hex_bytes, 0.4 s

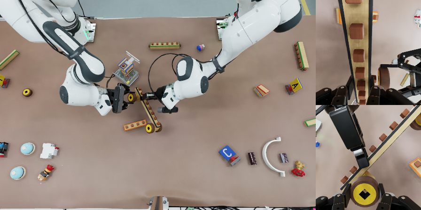R -154 912 383, 63 73 27, -15 45 -88, 52. L -88 920 382, -76 64 10, -64 -72 -27, 31. Camera 1038, -2 94 35, 100 2 0

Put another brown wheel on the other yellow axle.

7FC804822800800800DF78088088008008057FBFFF
